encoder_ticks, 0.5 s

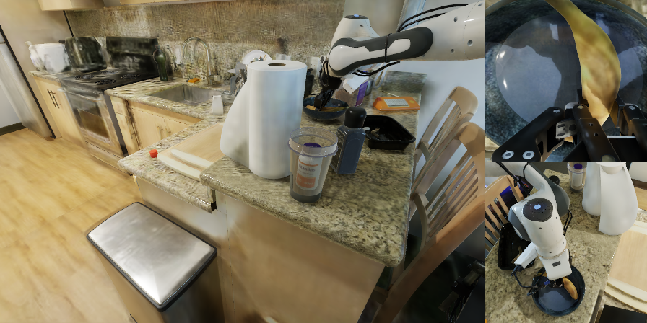R joints -26 54 21 -54 -18 122 -22, 823 -222 35, 28 -6 -96, -21 97 -13, 28. Camera 261 574 377, 69 -49 -53, -59 -80 -2
1749,2664,2286,1432,1839,3437,1792,28

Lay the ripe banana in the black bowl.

1751,2672,2287,1450,1841,3423,1789,43
